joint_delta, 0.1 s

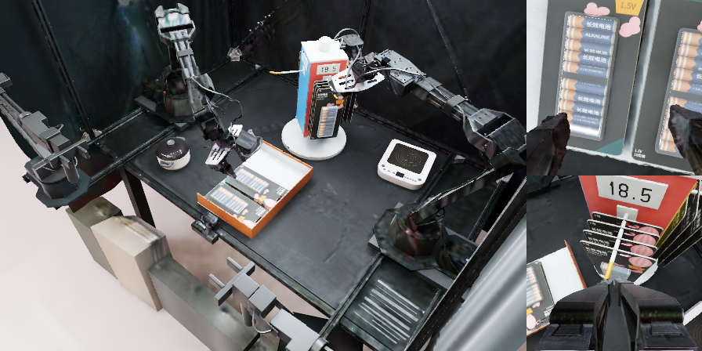R joints -14 -24 21 -8 55 16, 108 -121 299, 24 57 -78, 91 -42 -2, 0. L joints -30 19 1 24 62 -50, -169 28 124, 24 -32 -92, -96 -22 -17, 55. Camera -758 -557 963, 53 44 -73, 64 -77 0

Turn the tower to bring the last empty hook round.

R510513496497511500500 L509556410417546580501
